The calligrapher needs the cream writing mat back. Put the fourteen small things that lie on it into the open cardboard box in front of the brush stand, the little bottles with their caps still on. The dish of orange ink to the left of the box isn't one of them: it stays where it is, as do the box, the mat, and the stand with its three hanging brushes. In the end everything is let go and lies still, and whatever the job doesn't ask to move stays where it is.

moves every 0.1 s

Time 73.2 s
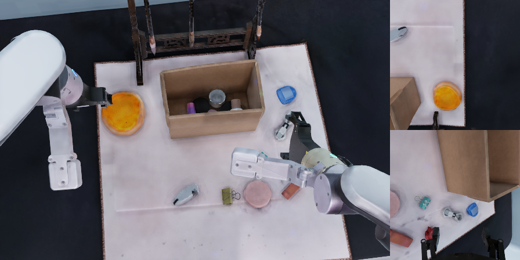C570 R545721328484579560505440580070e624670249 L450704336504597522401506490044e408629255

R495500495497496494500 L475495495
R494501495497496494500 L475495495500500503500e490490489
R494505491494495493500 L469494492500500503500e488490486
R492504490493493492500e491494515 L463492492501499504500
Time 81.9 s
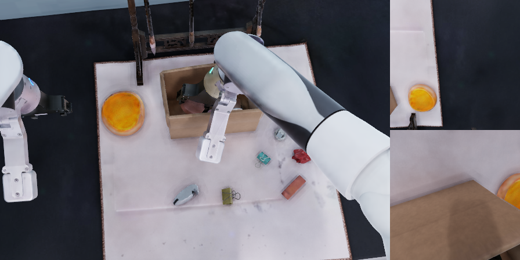C570 R499735351468594514406467507045e563647281 L435702332498597522401500489044e403623248

R500510498
R500507498
R500504499
R500502499
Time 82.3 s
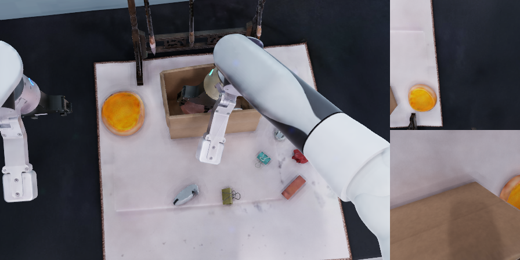C570 R499737351468594514406467507045e562648281 L435702332498597522401500489044e403623248

R500502499
R501502499
R501502499
R500502499
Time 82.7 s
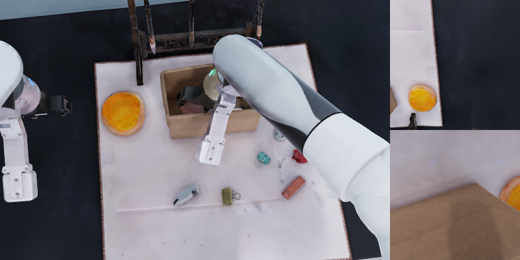C570 R499737351468594514406467507045e562648281 L435702332498597522401500489044e403623248

hold
hold
hold
hold
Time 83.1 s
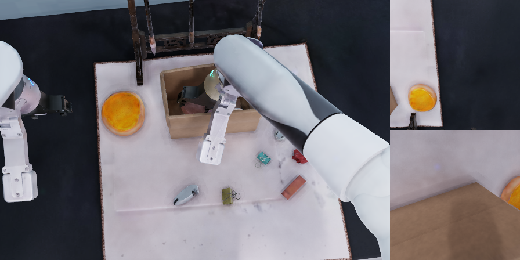C570 R499737351468594514406467507045e562648281 L435702332498597522401500489044e403623248

R499500499500499500519
R500499499500499500519
R500499500500500500517
R501499501501500500505
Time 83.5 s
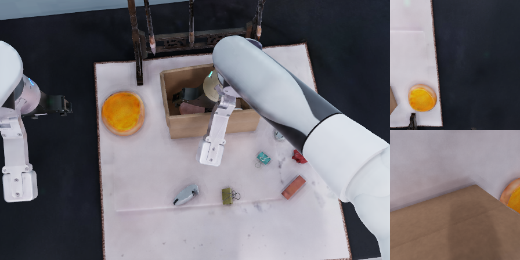C570 R499737351468594514406467506063e562648281 L435702332498597522401500489044e403623248

R501498502
hold
hold
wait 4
R500487500
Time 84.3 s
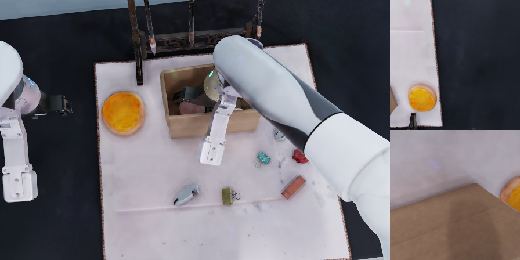C570 R499736351468594514406467506063e562647281 L435702332498597522401500489044e403623248

R500473500
R499454502499503499500
R499445502497506498500
R501445500497508498500
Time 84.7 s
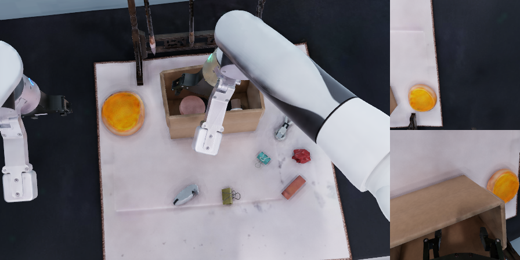C570 R499720350472595513405470513063e566638282 L435702332498597522401501489044e403623248

R505452497496509498500
R514464488496508498500e523482500
R521473483497508498500e534483498
R526486478496508498500
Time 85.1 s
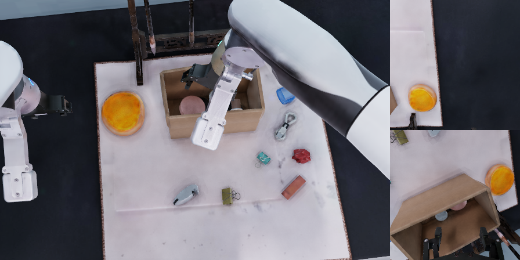C570 R506707345477597510407475527063e575631282 L435702332498597522401501489044e403623248

R528493477497507498500
R528498476497507497500
R519499485498505498500
R518503485498505498500e516487494
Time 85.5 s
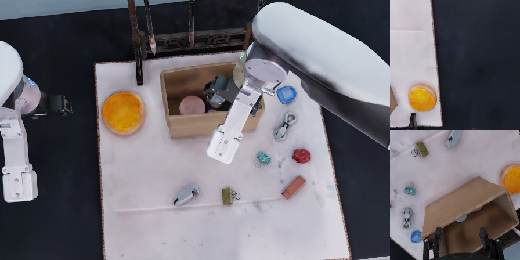C570 R515707337481598509409479536063e586627280 L435702332498597522401501489044e403623248

R523508480497506498500e519486493
R530509478497507496500
R519505486498505498500
R517509485498505498500
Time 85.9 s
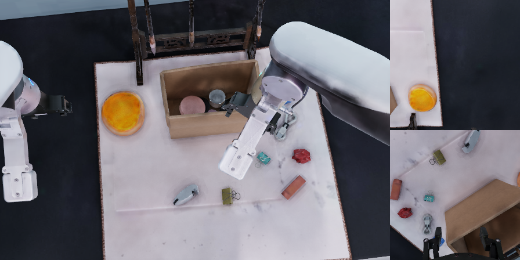C570 R524710331485599507412484544063e593623278 L435702332498597522401501489044e403623248

R521514481497507497500
R526518477496508497500e516494492
R517511485498505498500e509491495
R517511488499505497500
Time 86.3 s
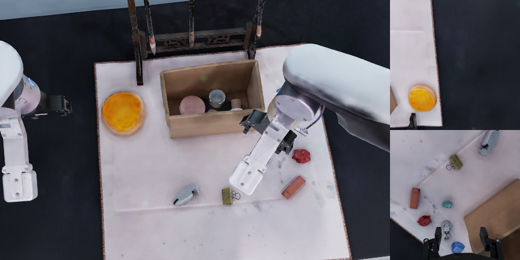C570 R533715324490599505416489553063e599622276 L435702332498597522401501489044e403623248

R519516484498506497500
R524522479497507497500
R516515486498505498500
R515516485498505498500
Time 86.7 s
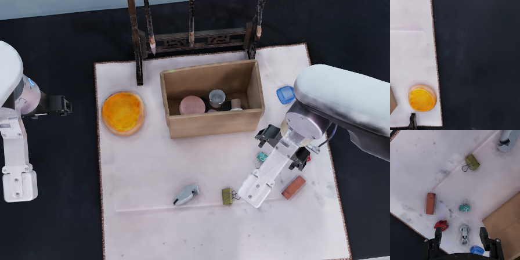C570 R540721319493600504420493559063e603623274 L435702332498597522401501489044e403623248

R517519483498507497500
R520521481497507497500e507502496
R515517485497505498500e505501497
R512513490498504498500
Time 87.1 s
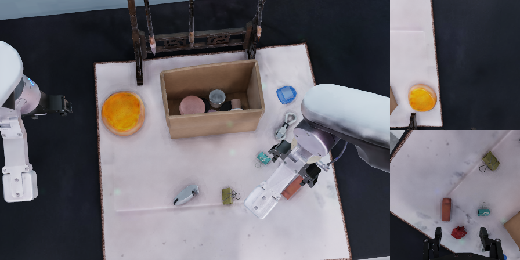C570 R547728313498600501425497567063e606624273 L435702332498597522401501489044e403623248

R508511492499503499500
R507512492499503499500
R506510493
R505508494499502499500
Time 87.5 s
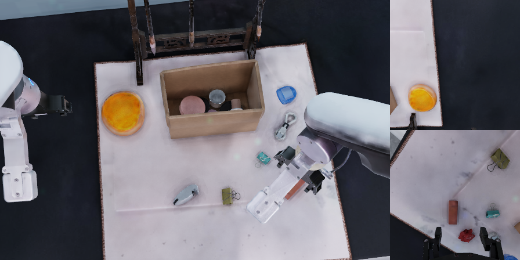C570 R549731311499600501428498569063e607625272 L435702332498597522401501489044e403623248

R504507495
R504507495499502499500
R504508495
R503507495499501499500
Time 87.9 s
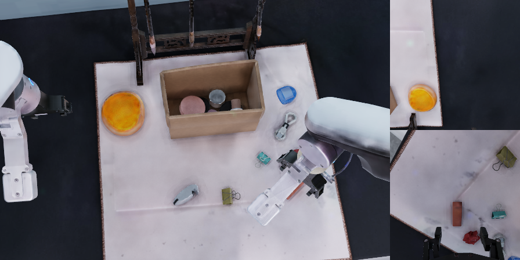C570 R551734310500600501430500571063e607626272 L435702332498597522401501489044e403623248

R502504496
R500502498e503506499
R500502498e503506499
R499502498
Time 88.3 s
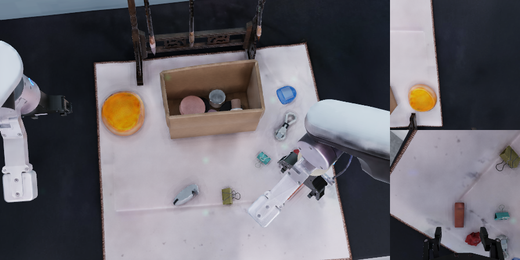C570 R552735309501600500430501571063e608627272 L435702332498597522401501489044e403623248

hold
hold
hold
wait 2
R500509500500500500477
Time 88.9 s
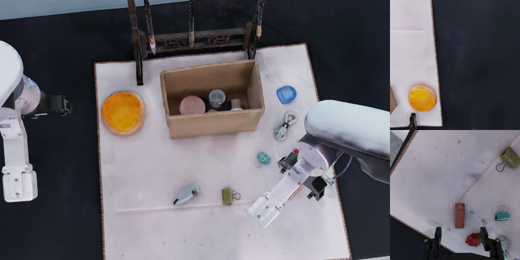C570 R552735309501600500430501571060e608628272 L435702332498597522401501489044e403623248

R500517501500501500477
R500520499500500500484
R501516498
R501513498
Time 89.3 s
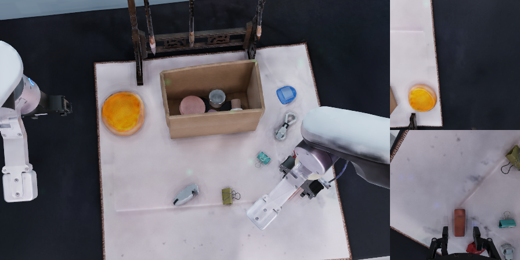C570 R552741309500600500430500571041e607631273 L435702332498597522401501489044e403623248

R500511500
R500510499
R500509499e501510500
R501509499e501510500
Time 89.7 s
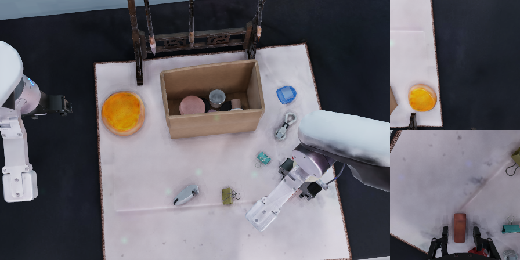C570 R552745309501600500429500571041e606633274 L435702332498597522401501489044e403623248

R500508499
R500507500
R499504500
hold
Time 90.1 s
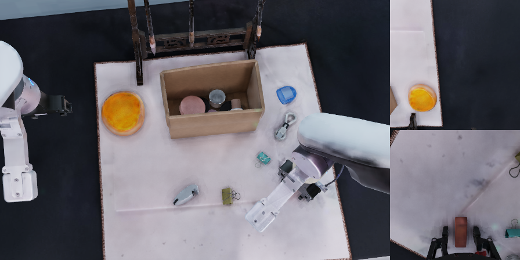C570 R552747309501600500430500571041e606635274 L435702332498597522401501489044e403623248

hold
hold
R500500500500500500460
R500500500500500500460
